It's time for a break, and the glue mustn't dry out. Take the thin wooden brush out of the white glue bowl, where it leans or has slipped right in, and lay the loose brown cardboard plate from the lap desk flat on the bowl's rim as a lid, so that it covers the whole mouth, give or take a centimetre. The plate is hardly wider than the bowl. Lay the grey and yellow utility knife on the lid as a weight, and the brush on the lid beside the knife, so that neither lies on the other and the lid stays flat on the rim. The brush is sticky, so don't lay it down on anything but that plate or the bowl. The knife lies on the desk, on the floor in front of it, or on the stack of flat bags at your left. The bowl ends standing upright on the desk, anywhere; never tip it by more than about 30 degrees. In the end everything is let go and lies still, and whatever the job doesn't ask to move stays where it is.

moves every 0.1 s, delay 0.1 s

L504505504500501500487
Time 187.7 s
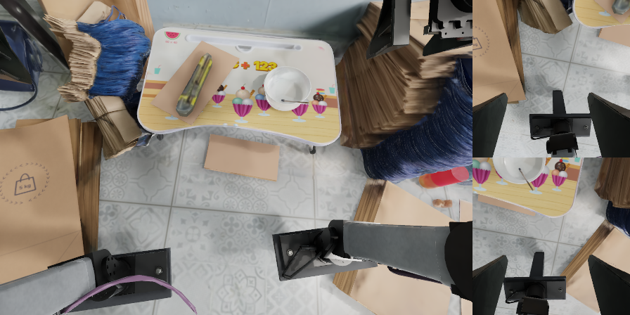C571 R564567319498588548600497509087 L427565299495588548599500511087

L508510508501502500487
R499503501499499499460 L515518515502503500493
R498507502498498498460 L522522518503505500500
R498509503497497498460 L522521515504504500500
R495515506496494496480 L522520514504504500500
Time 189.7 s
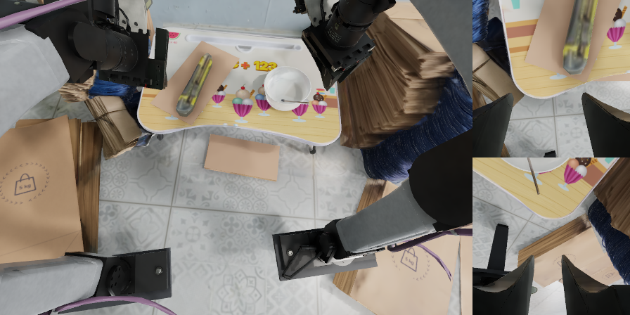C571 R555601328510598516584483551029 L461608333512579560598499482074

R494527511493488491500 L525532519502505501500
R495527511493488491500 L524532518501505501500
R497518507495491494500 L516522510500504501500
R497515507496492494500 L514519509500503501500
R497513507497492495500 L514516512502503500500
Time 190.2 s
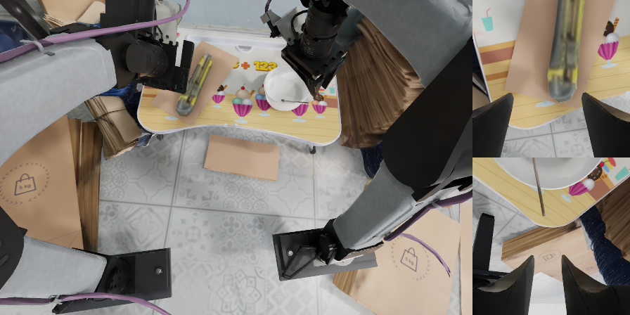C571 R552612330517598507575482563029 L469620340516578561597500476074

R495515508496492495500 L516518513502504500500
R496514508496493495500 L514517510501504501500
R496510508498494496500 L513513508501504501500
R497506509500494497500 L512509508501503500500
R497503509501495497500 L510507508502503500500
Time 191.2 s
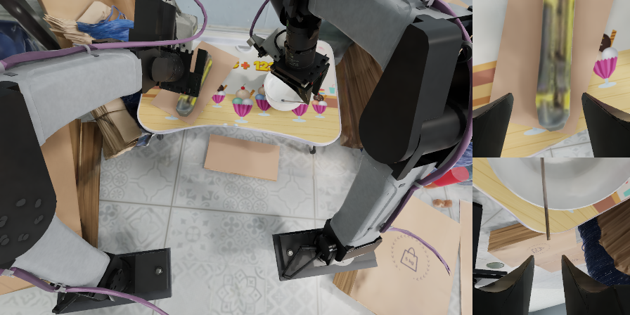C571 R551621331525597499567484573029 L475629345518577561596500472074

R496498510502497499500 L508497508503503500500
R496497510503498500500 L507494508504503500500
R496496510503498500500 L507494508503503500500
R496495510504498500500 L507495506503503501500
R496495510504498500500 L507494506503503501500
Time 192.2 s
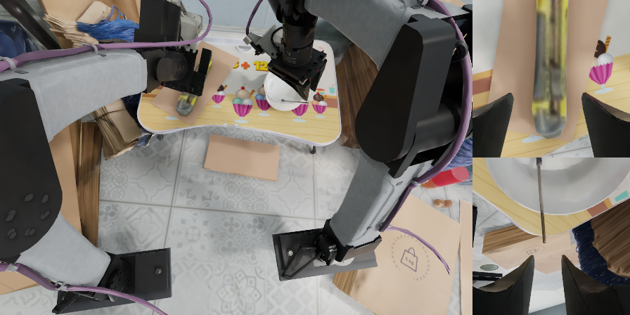C571 R550620334526597502564482575029 L477630347519576563595501469074

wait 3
R500503500499501500500
R500505500
R500512500496501499500
R501517499495501498500
R501520499494501498500
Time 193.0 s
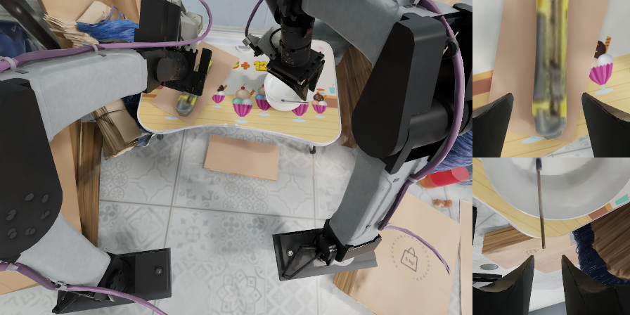C571 R550623334526597500564483575029 L477630347520575563595501469074

R501519498494500498500
R501515499495500499500 L501503503
R501511499496501499500 L503505505499500500500
R500507500 L505513511498501501500
R501505499 L507519515497501501500
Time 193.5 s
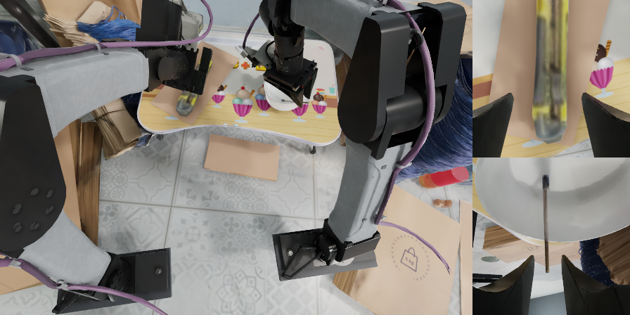C571 R550630334528596493563487576029 L477630349520575563595501469074

R501503498 L507523513496501501500
R501501498 L507524510496501501500
R501501498499501500471 L505518506497501501500
R501501498499501500471 L505514502
R501501498499501500489 L504508500498501500500
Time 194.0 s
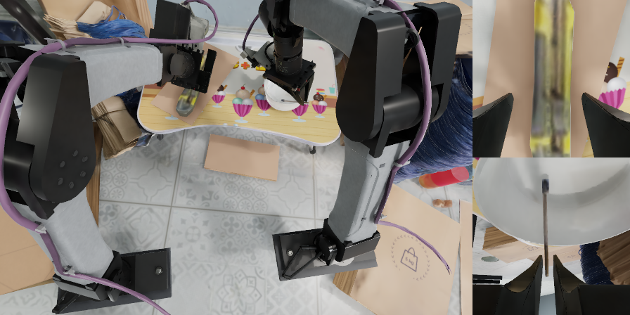C571 R550630334529596493563487576007 L479639354519578560595501469074

R501501498 L504505499
R501501498 L503503498
R501501498 L503503497
R501497498 L503503497498501500460
R501494499501500501498 L503503497498501500460
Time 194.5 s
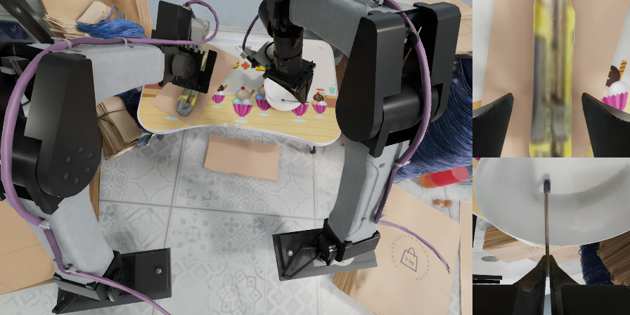C571 R550631334529596493563487576003 L479640355519578560595501469065

R502483498505501502498 L503503496498501500460
R504472495508501502498 L502503496499501501460
R509460490511502503498 L502503496499501501460
R514452485513504504498 L502504496499501501460
R514460486511504503498 L501503496
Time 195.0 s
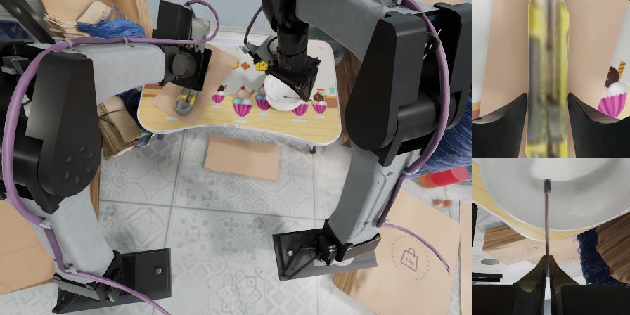C571 R551624333527596498564484575003 L479640355519578559595501469044

R520466486509508504498 L501498496
R524471483508511504498 L501493497
R531474483508517506498 L506482495
R533476484508521508498 L510471495501502499490
R530481485507521509498 L522468493504504498490
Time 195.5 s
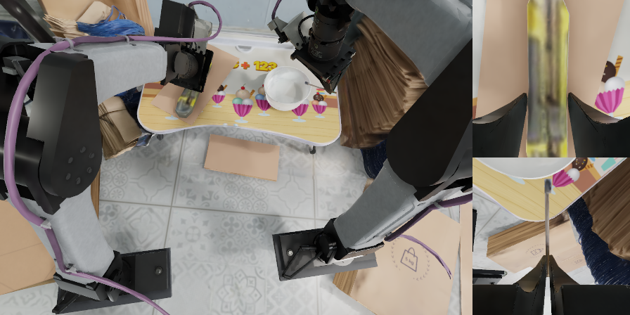C571 R561611331524597508574476563003 L480640353518581556595501468044

R525485486505520509498 L533465492507505497490
R519487486505517509498 L537464493509505496490
R517486488505517508498 L537466492510505495490
R517484489506517508498 L534470491510503495490
R517482490507517508498 L533474488508503495490
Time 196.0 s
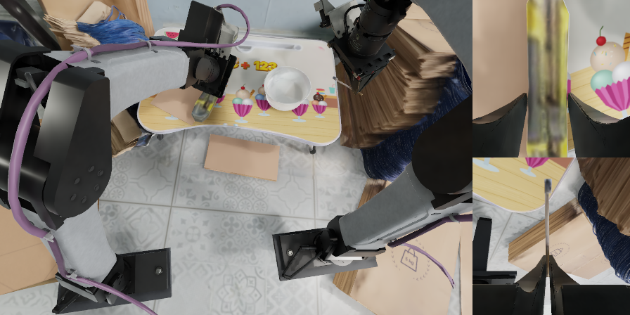C571 R573608328518598509589480542003 L495636348526579555590501457044

R522478491509519509498 L529483488506502496490
R526474492511522510498 L523488492505501497490
R527472493512523510498 L510496498503498499490
R523473494511521509498 L500502502501496500490
R515477496509517508498 L495506505500495500490
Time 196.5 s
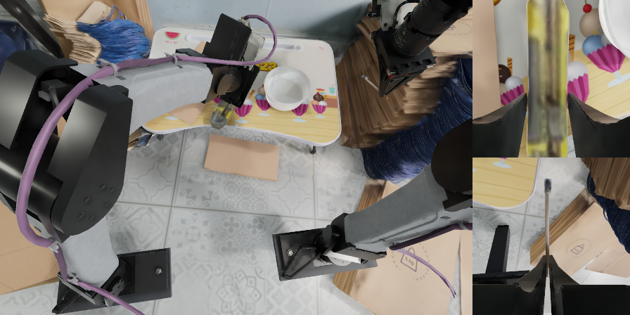C571 R585604326512599511598487515003 L508635343532577555586500449044

R511479497509514507498 L494508506500495500490
R509482497508512506498 L495506506500496500490
R508484496507511505498 L495502507501496500490
R506484497506509505498 L496499508502496499490
R504485497506508504498 L496498508502496499490
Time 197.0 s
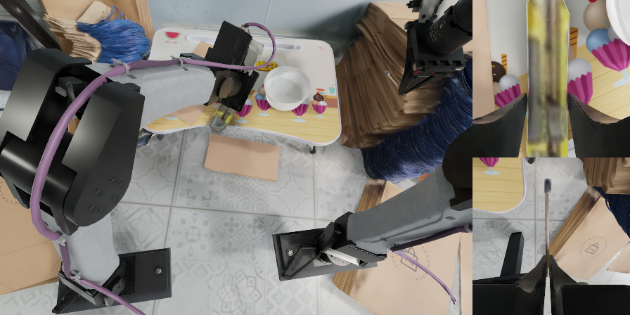C571 R592600325508599515600492497003 L507640342531580552586500450044

R503487498505507504498 L496497509502496499490
R502488498505506504498 L496499509502496499490
R503488499505507503498 L496499509501496500490
R504489498504507503498 L496500509501496500490
R502490498504505503498 L496500508501496500490
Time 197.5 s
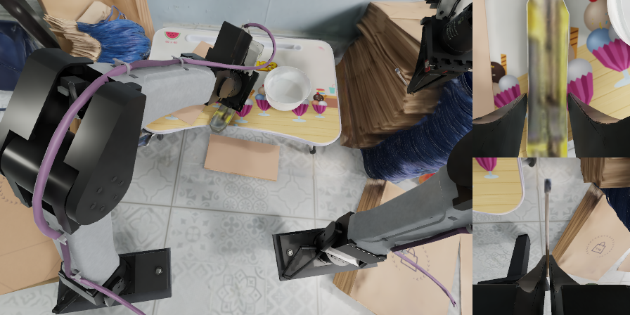C571 R595598324507598517599495489003 L507640342530580552586500450044

R500492499503503503498 L495499508502496499490
R498494499503502502498 L496499508502496499490
R497494499502502502498 L496499507502496499490
R497494499502502502498 L495499507502496499490
R498494499502502502498 L496499506501496499490
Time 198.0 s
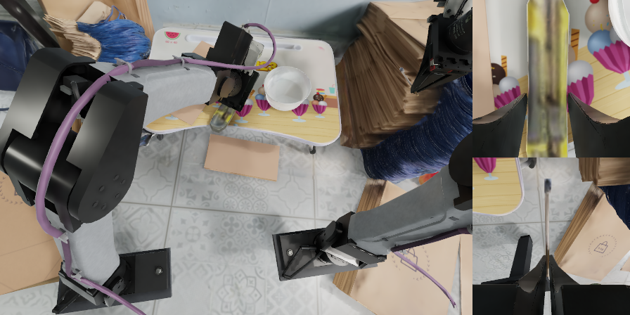C571 R596597324506598518599496487003 L507641342530580552587500450044

R498495499502501501498 L497499504
R499496499 L497499503
R499496499 L498499503
R499496499 L498499502
R499496499 L499499502
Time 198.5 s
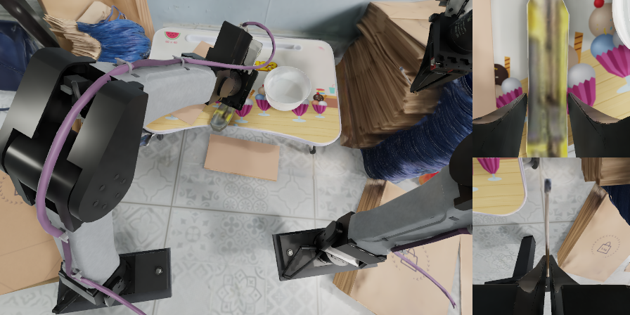C571 R595596324505598518599498486003 L507641343529579554588500452044

R500496499 L499499502
R500497499
R500498499
hold
hold
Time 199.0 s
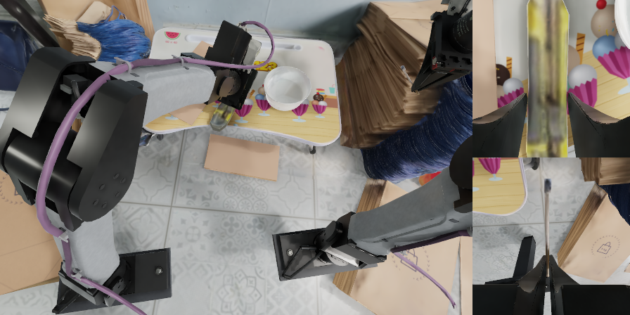C571 R595595324505598520599498486003 L507641343529579554588500453044

hold
hold
L500499500500501501525
L500499500500501501525
L500499499500501501522
hold
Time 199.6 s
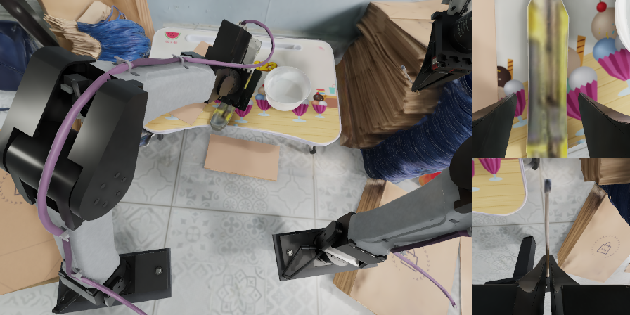C571 R595595323505598520599498486003 L507640344529579554588500453067

L500500498
hold
hold
L500495498501500499500
L499490497502500499500
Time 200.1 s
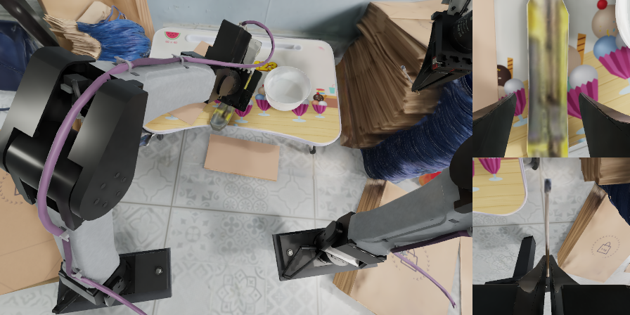C571 R595595323505598520599498486003 L507641344529579554588500453067

L497478493504500498500
L495466489506500497500
L494459496508500496476
L495458506509500495476
L494473520507501496487
L495485532506501496500
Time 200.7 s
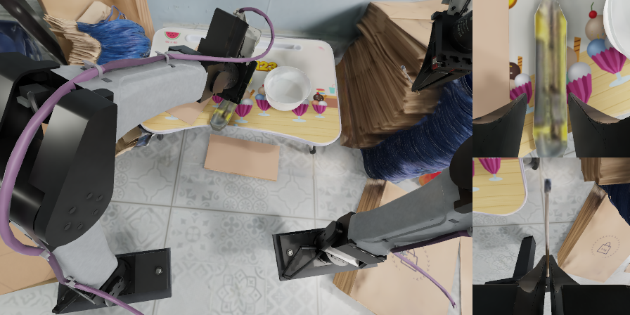C571 R595595323505598520599498486003 L505631344531575559588501453044

L499488540506502496500
L502499540504503497500
L503507538503504497500
L502507539503504497500
L502504527502503497500
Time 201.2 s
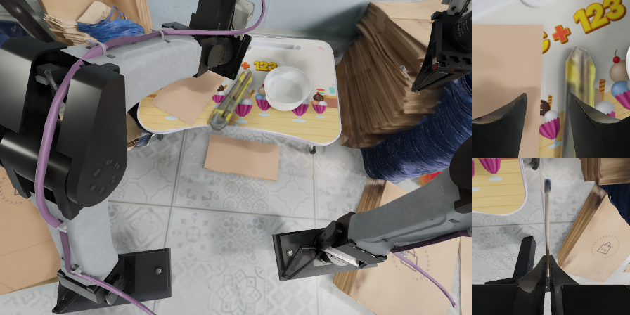C571 R595595323505598520599498486003 L503629361532569565589502454044

L502503527502503497500
L503504532502504497500
L501507538503504497500
L499510525501503498500
L500510521500503498500
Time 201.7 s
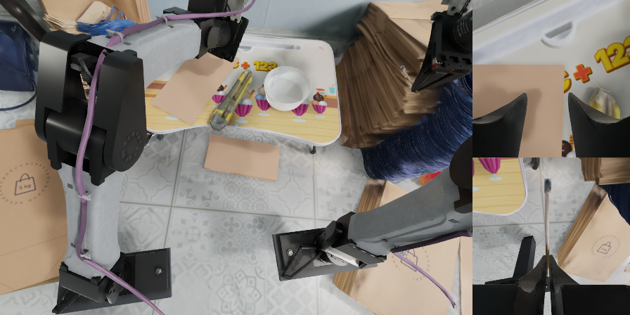C571 R595595323505598519599498486003 L502630376534565568588503453044

L503507521501504497500
L504505523502504497500
L501508518500503498500
L501508514500503498500
L502506512500503498500
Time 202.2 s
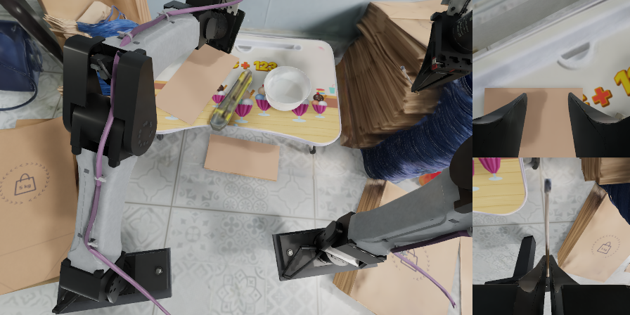C571 R595595323505598519599498486003 L501633385535564569588503452044

L503505509500503498500
L502504508500502498500
L502505507500502498500
L502506507500502498500
L502507507499502498500
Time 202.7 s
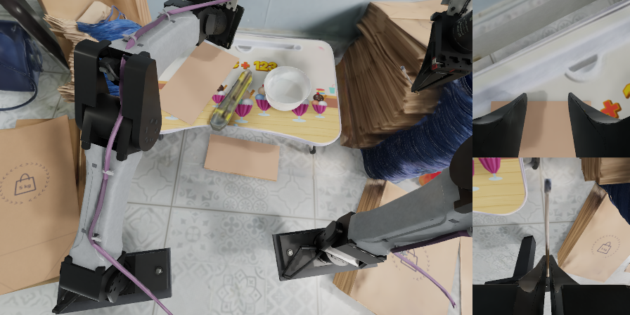C571 R595595323505598519599498486003 L500633390536562570588503452044

L502507504499502498500
L502505501499502498500
L502504499499502498500
L503503499499502498500
L503503499499502498500
L503503500499502498500
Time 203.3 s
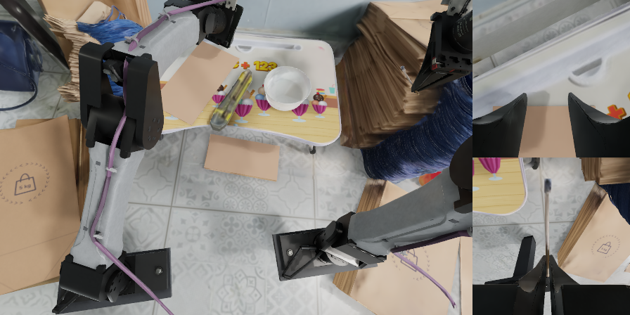C571 R595595323505598519599498486003 L500634391536562569587503452044

L502503500
L501503499
L501502499
hold
hold
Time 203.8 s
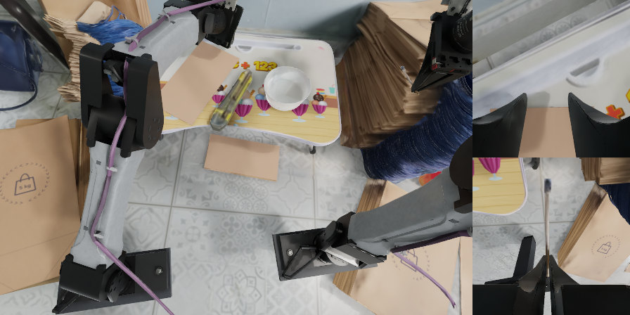C571 R595595323505598519599498486003 L501634391538562569587501450044

L500504500
L499507500
L499514501498500501500
L499520501
L499522501
L499519501498500501500
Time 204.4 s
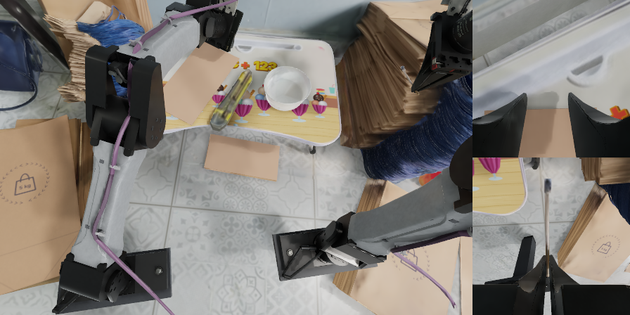C571 R595595323505598519599498486003 L501639391538563567587501450044

L499513501
L499508501
L497509496
L495509493
L490510484
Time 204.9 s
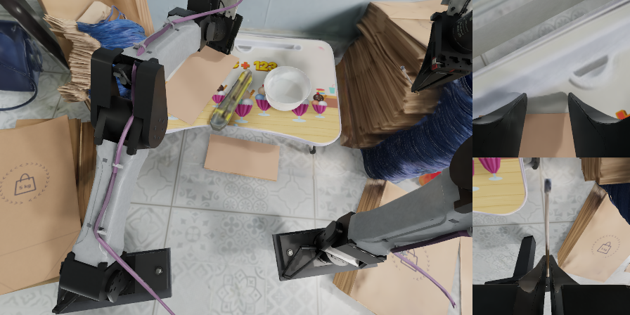C571 R595595323505598519599498486003 L501642392539563567586500450044

L485510474497500502500
L481510467495499503500
L480510465495499503500
L479510464496499503500
L478510463496500503500
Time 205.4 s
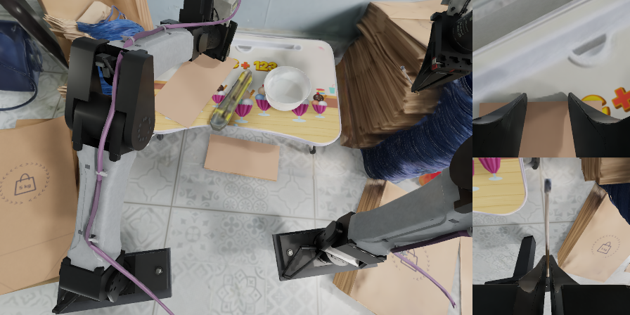C571 R595595323505598519599498486003 L498641387540561568586500450044

L479511465496500503500
L481511467495500503500
L484511472496500503500
L486511475496499503500
L488511479496499503500
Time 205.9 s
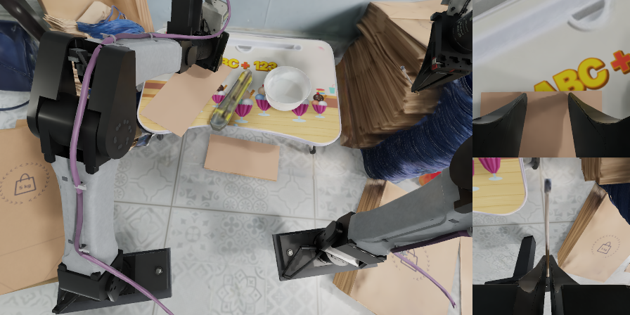C571 R595595323505598519599498486003 L492641377540561568586500449044

L489511481495499503500
L491506485495499503500
L492501486496499503500
L492490486496498501500
L492479486496497500500
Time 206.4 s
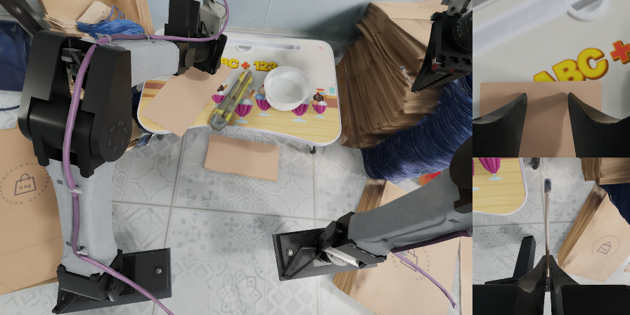C571 R595595323505598519599498486003 L491641375540562568586500449044

L488476478496494494492
L486473473497491489492
L484474466496487483495
L485475462496485480500
L485479458494484478500
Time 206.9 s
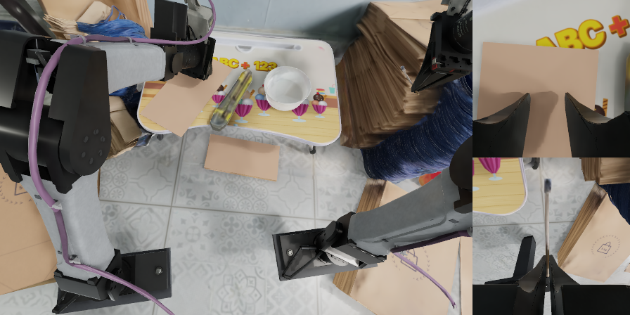C571 R595595323505598519599498486003 L486639366539565565589492455037

L486483456493484477500
L486484457493484477500
L486484456493484477500
L486484456493484477500
L486485456493485476500
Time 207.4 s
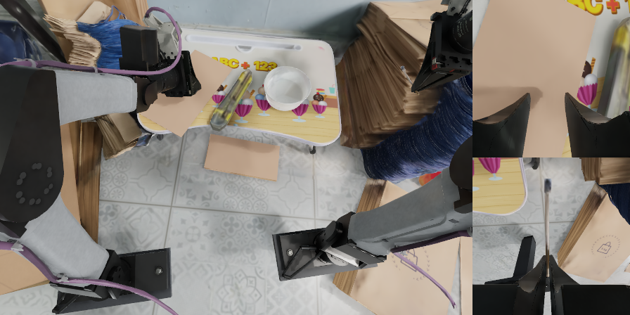C571 R595595323505598519599498486003 L478637349541560569590463478037

L487486456493485476500
L487487455492485476500
L488488455492485477500
L487487456493485477500
L487489456493485477500
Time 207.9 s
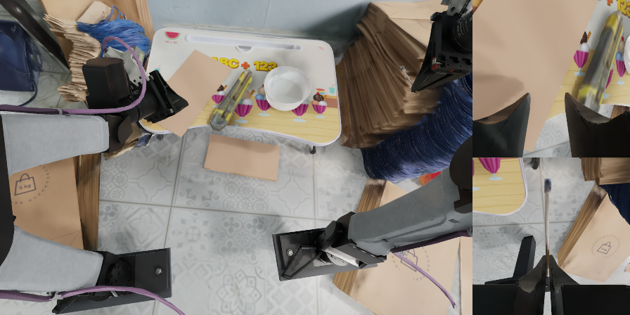C571 R595595323505598519599498486003 L471634332542555573579439501037

L487490456493485477500
L488491455493485477500
L488491455493485477500
L488494458493486476500
L488498461493486476500
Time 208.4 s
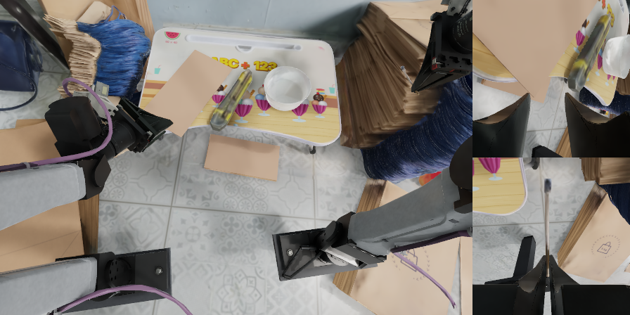C571 R595595323505598519599498486003 L464633317540551576560423520037

L490510468493487477500
L493518475493488479500
L497520480492491482500
L499522481491493484500
L499517485494494487500
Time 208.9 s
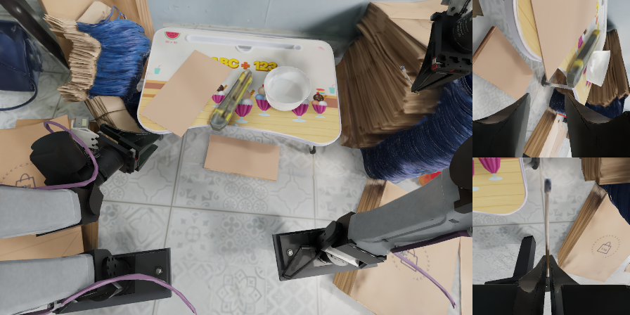C571 R595595323505598519599498486003 L457637308537545582532412534037

L500517486494495488500
L501515485493496489500
L502512487494496491500
L502508489496497493500
L502507489496497493500
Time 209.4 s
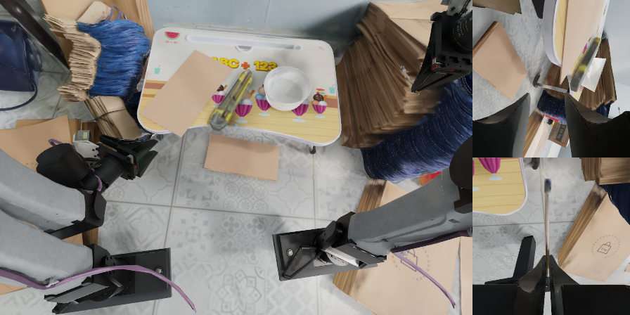C571 R595595323505598519599498486003 L455643306536544582520410539037

L501507489496497493500
L502507489496497494500
L503505489497497495500
L503502490497498496500
L503501491497499497500
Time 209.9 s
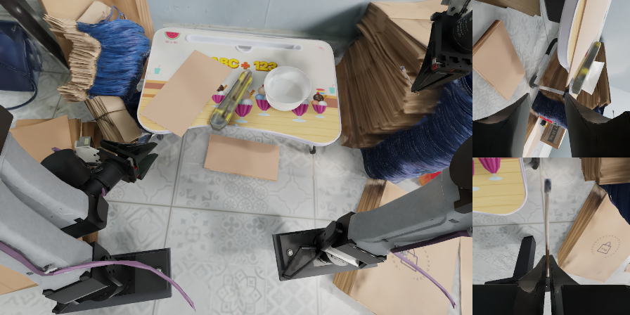C571 R595595323505598519599498486003 L454646305536544582514410542037

L503499492498499497500
L504499492
L503499492
L503500494
L501499497
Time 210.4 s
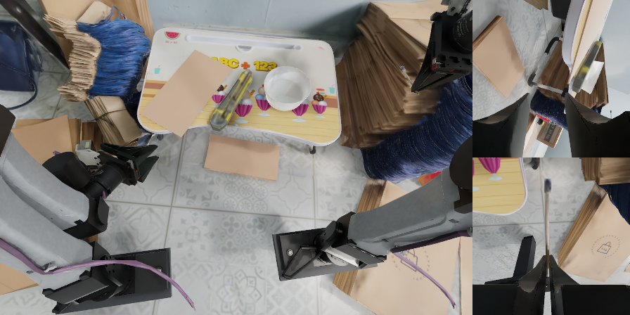C571 R595595323505598519599498486003 L455646304536545582512411543037

L501498499
hold
hold
hold
hold
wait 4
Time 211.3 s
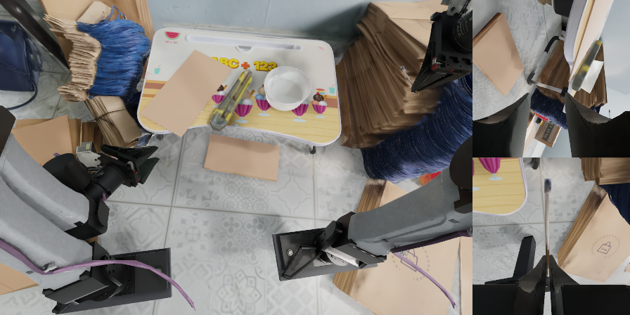C571 R595595323505598519599498486003 L455646303536545582511411544037

hold
hold
hold
L503501503
L507500505501501501500
L517502512
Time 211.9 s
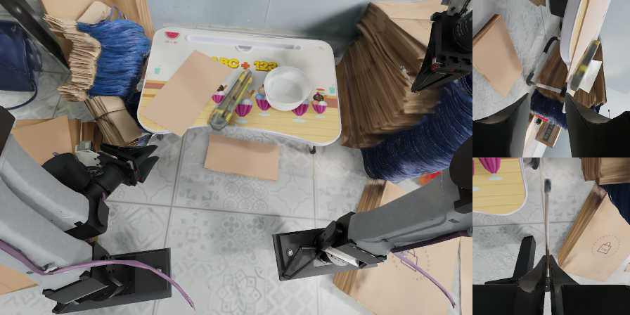C571 R595595323505598519599498486003 L455645304537543582511410542037

L524504518500501502500
L524507523
L517508524499497501500
L511508521499496501500
L507508519499496501500
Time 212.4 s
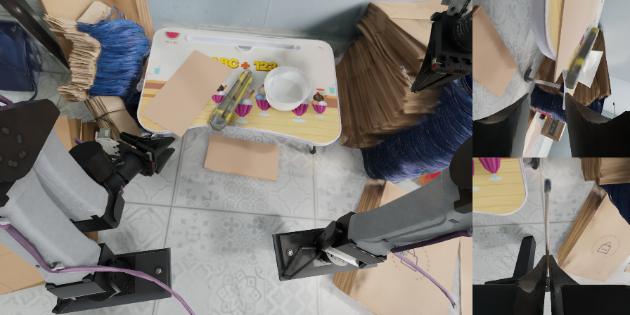C571 R595595323505598519599498486003 L466644309541541581516409538037

L505507518500497501500
L504507517500498501500
L502508512
L502508510499499501500
L502509510499499501500
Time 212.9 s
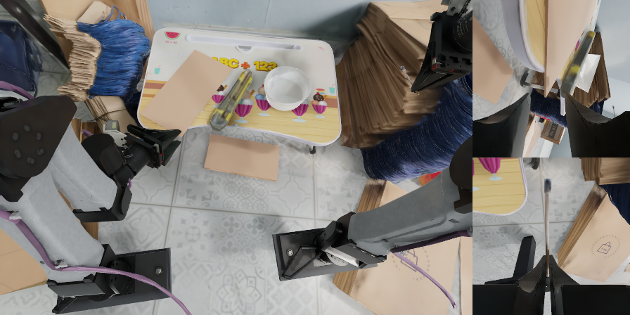C571 R595595323505598519599498486003 L469644314541539582516408536037

L503508511500500501500
L503508510
L503508510500500501500
L503507510
L501508508
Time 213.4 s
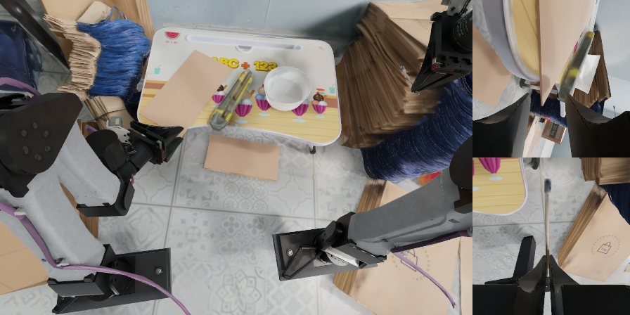C571 R595595323505598519599498486003 L470644317542538582517407534037

L500507506
L499508504
L499508504
L499508504
L499508504
L500507503
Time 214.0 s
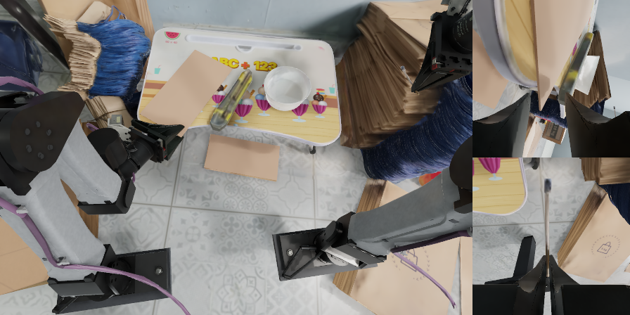C571 R595595323505598519599498486003 L471644318542537583517407533037

L500505501
L500503500
L500502500
hold
hold
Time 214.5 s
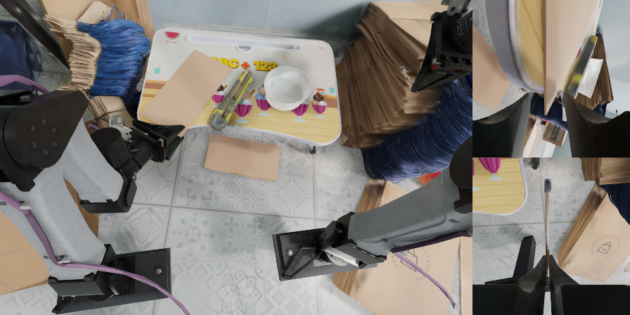C571 R595595323505598519599498486003 L471646319541539583517408535037

hold
L500499500500500500479
L500499500500501500479
L500497500500501500489
L500496500
